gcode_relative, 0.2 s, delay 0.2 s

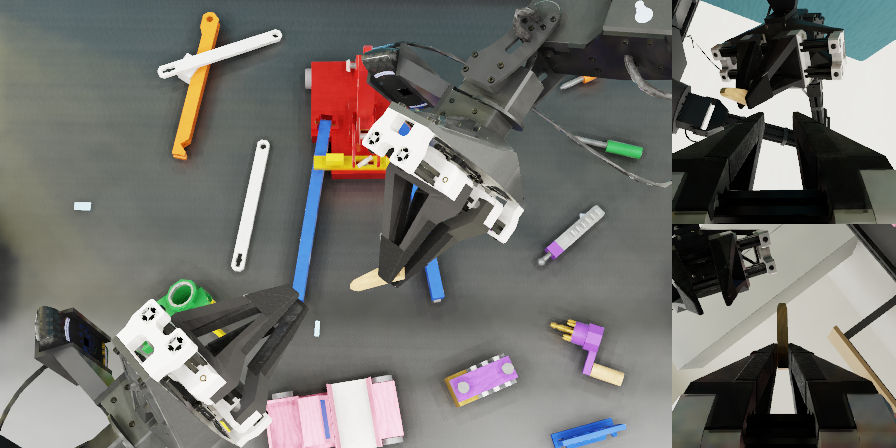R -23 -41 226, -80 53 -28, -11 -59 -80, 6. L -58 37 247, 72 -69 -2, 27 25 93, 18. Camera -149 -10 780, 27 2 -96, 3 -100 -1

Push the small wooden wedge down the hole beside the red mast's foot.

T1 G91 G1 X13.6 Y-4.4 Z-11.7 A-5.4 B1.4 C-5.9 S0.0
T2 G91 G1 X15.8 Y-2.0 Z-1.8 A-2.0 B6.3 C4.5 S18.8
